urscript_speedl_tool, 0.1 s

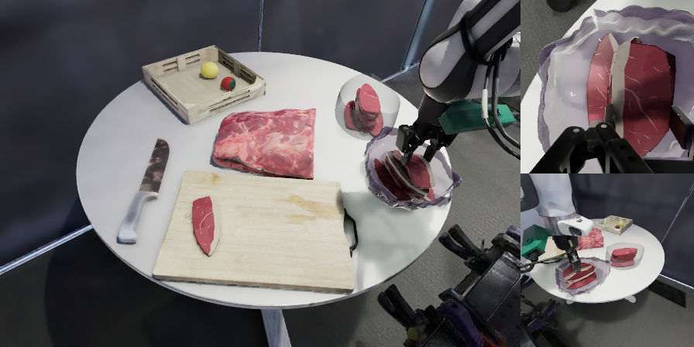R 374 517 570, 0 100 -4, -97 -1 -23, 56. Camera 606, 2 71 70, 100 -3 0

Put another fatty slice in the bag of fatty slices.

speedl(in_tool([0.000, -0.002, 0.030, 0.00, 0.00, 0.00]), a=5)
rq_move(178)
